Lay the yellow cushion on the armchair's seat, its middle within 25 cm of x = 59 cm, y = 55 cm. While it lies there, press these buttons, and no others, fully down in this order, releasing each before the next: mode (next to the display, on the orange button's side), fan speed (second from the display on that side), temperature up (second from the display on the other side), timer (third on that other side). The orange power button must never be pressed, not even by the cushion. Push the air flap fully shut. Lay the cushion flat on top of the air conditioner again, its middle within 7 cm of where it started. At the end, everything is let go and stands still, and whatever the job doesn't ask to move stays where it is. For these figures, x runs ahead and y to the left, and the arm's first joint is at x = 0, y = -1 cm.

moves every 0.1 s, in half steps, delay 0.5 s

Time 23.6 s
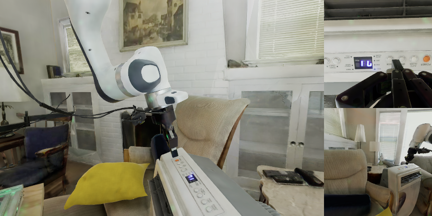C508 R510562386525597503483502599000e427422334

R513514509
R511512509
R511512507
R511512507
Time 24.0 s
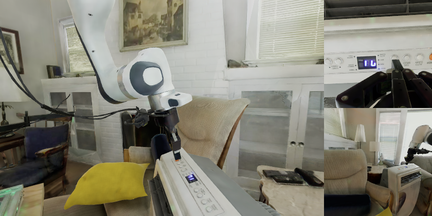C508 R512564384525597503485500599000e429423334

R510512505
R507510504
R503506503
hold
hold
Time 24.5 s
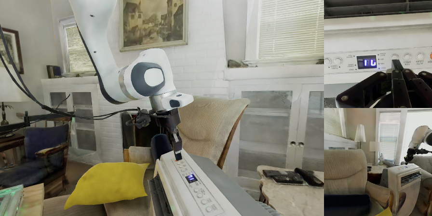C508 R513564385524597504486500599000e430424335

R497496497
R497496497
R497496497
R497496497
